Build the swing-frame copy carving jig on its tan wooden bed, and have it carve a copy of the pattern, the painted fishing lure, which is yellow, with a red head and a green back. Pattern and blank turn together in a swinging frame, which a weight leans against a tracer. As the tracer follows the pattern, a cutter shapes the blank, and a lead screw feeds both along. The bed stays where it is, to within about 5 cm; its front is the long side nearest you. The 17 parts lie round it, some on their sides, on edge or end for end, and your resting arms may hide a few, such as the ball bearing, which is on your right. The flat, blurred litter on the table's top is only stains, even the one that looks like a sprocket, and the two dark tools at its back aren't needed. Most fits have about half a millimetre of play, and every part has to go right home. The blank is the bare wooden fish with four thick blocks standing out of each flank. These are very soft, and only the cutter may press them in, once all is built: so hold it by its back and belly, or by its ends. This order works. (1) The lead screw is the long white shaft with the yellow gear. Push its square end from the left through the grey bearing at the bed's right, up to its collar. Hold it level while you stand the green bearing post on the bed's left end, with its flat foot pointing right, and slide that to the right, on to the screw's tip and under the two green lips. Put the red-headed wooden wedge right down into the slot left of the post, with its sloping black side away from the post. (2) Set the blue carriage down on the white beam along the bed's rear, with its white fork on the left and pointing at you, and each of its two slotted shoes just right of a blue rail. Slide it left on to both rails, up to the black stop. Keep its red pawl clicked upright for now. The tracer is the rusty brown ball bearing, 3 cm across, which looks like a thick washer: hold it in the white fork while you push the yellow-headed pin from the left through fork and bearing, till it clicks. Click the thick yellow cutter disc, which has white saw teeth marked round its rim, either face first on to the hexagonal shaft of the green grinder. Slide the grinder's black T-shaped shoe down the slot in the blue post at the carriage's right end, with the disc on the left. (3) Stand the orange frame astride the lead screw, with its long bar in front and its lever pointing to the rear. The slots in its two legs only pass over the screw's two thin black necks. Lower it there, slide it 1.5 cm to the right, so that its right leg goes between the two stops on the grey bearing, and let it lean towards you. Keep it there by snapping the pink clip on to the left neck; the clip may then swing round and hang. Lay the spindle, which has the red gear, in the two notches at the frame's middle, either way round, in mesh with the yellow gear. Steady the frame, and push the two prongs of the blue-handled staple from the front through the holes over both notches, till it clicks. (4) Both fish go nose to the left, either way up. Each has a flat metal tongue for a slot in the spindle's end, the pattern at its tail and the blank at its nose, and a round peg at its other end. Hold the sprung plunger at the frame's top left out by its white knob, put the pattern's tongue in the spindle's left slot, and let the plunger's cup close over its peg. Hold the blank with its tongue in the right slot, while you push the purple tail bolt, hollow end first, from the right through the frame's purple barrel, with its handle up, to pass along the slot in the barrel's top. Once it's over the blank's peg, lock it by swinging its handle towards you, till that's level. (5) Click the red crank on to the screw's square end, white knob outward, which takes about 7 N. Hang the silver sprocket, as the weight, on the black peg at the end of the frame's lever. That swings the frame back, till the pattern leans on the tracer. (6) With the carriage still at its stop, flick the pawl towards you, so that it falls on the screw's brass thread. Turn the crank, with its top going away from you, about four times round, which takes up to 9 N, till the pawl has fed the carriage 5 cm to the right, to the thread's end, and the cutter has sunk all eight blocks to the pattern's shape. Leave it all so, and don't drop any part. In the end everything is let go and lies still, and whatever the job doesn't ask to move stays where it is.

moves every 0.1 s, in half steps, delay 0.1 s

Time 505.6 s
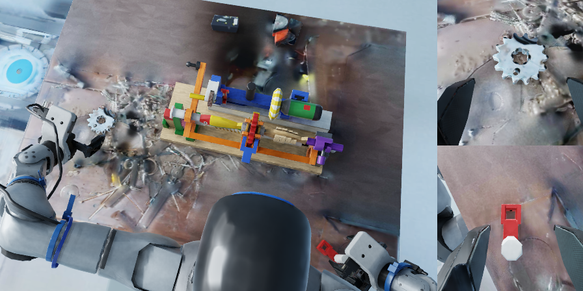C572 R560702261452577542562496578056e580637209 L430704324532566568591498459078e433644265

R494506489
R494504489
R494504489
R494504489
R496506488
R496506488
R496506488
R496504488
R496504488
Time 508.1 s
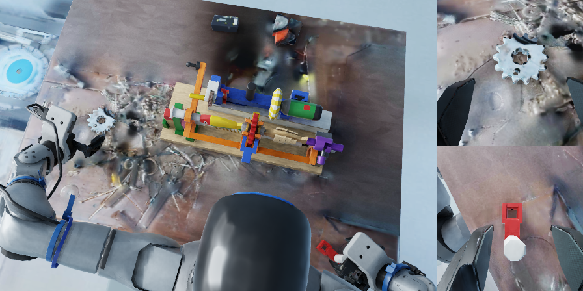C572 R559704262453578541562496578046e580637209 L430704324532566568591498459078e433644265

R480526499485504494500
R485524496487506496500
R487520494492506499500
R487518494492504501500
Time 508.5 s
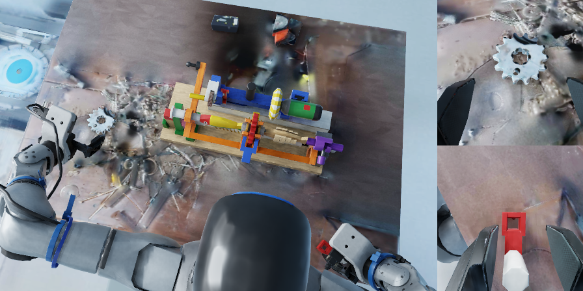C572 R557707264457583536562498578042e584638216 L430704324532566568591498459078e433644265

R487518494494502501500e515498532
R489516494492502501500e513496532
R491514493494504503500
R495510495496506503500
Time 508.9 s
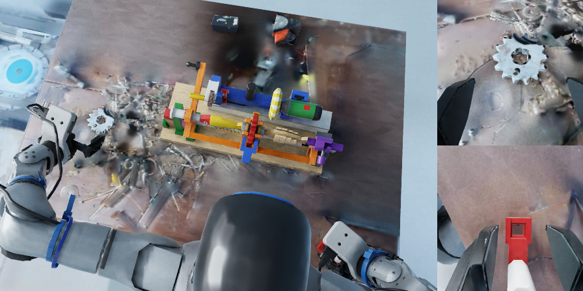C572 R555710264458584534562499578042e587638220 L430704324532566568591498459078e433644265

R495510491
R495506491
R497504490496500501468
R498504490496500501468
